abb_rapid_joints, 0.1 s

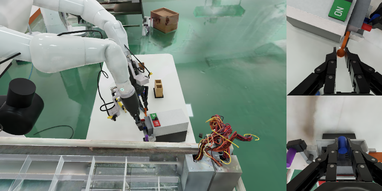R joints 110 -81 -96 38 -94 -66 -74, 561 -127 112, 22 7 -97, -28 96 1, 16. L joints -98 77 81 -59 101 43 -74, 575 -26 135, 37 -46 -81, -79 -61 -1, 15. Camera 623 -801 876, -5 77 -64, 100 6 -1
T_ROB_R: MoveAbsJ [109.8,-81.5,-96.1,37.9,-93.8,-66.4,-74.2], vmax, fine, tool0;
T_ROB_R: g_MoveTo 16.1;
T_ROB_L: MoveAbsJ [-98.2,77.2,81.1,-59.2,100.8,43.5,-74.0], vmax, fine, tool0;
T_ROB_L: g_MoveTo 14.9;

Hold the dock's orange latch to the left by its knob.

T_ROB_R: MoveAbsJ [109.3,-80.7,-96.2,39.1,-95.1,-63.3,-73.3], vmax, fine, tool0;
T_ROB_R: g_MoveTo 0.0;
T_ROB_L: g_MoveTo 5.0;
